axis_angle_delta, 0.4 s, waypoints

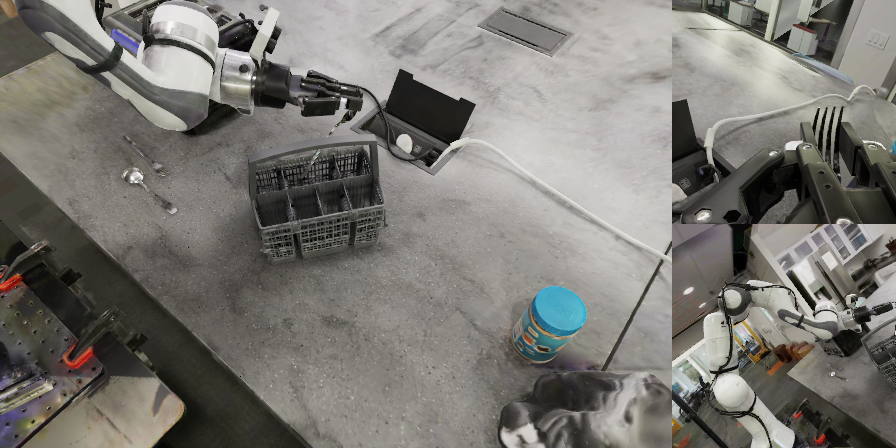R 689 -230 227, 56 -81 -17, -77 -59 25, 24. Camera 153 -614 750, 47 38 -80, 62 -78 0

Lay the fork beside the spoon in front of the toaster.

position: -4.3 4.3 5.2; rotation: 0.64 0.15 -0.75 7.2; gripper: 0.0
